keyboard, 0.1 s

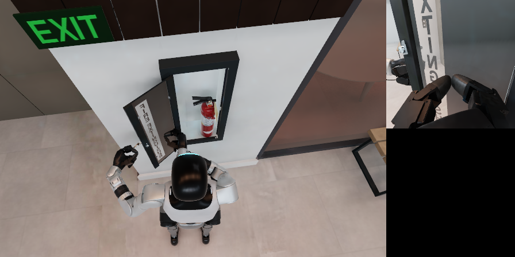R -155 991 503, -95 2 31, 32 3 95, 0, tips -10 85 128, -8 91 124, -48 46 59. L -287 1020 429, 97 -19 16, -17 1 99, 0, tips -1 80 121, 1 86 128, 45 45 60. Camera 1946, -2 87 48, 100 2 0

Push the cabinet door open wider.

-
